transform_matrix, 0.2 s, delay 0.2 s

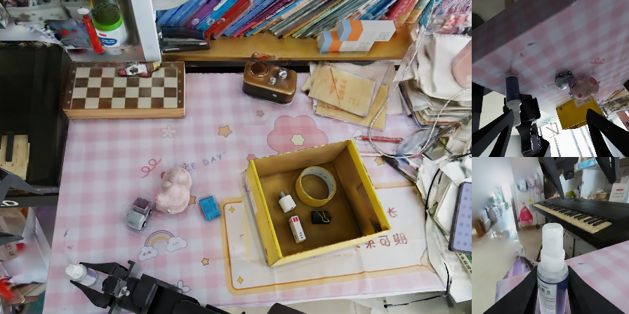R 417 234 63, 40 92 0, 92 -40 -1, 30. L 512 310 152, 4 -53 -84, 89 -37 28, 78. Camera 319 10 772, 42 -10 -90, -7 -99 8
right matrix: 0.009 0.917 0.399 0.417 -0.007 -0.399 0.917 0.234 1.000 -0.011 0.003 0.063; gripper: 0.030
left matrix: 0.461 0.887 0.041 0.512 0.760 -0.370 -0.533 0.310 -0.458 0.277 -0.845 0.152; gripper: 0.078

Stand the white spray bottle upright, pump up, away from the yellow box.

right matrix: 0.006 0.921 0.391 0.416 -0.001 -0.391 0.921 0.238 1.000 -0.006 -0.001 0.064; gripper: 0.000
left matrix: 0.460 0.887 0.040 0.512 0.760 -0.370 -0.533 0.310 -0.458 0.276 -0.845 0.152; gripper: 0.080
